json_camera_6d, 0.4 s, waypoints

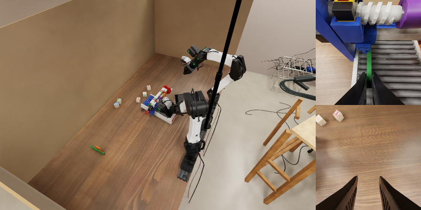R 219 -257 1427, -41 40 82, 58 -58 57, 34. L 29 40 1316, -73 8 68, 50 -62 61, 7. Camera 1046, 0 -70 -72
{"right": {"position": [0.219, -0.257, 1.427], "rotation": [-0.704, -0.711, -0.011, 0.578, -0.582, 0.572], "gripper": 0.034}, "left": {"position": [0.029, 0.040, 1.316], "rotation": [-0.467, -0.781, -0.415, 0.497, -0.620, 0.607], "gripper": 0.007}}

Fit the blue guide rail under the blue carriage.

{"right": {"position": [0.218, -0.257, 1.427], "rotation": [-0.703, -0.712, -0.011, 0.579, -0.581, 0.572], "gripper": 0.034}, "left": {"position": [0.031, 0.048, 1.317], "rotation": [-0.470, -0.791, -0.393, 0.503, -0.605, 0.617], "gripper": 0.022}}
